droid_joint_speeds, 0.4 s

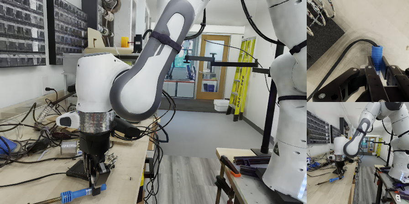R joints 7 26 2 -126 -3 154 -27, 546 93 28, 1 -1 -100, -62 78 -1, 17. Camera 381 574 371, 5 -98 -21, -100 -6 5

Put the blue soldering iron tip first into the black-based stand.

[-0.23, -0.05, 0.16, 0.41, -0.14, -0.55, -1.18, 1.00]
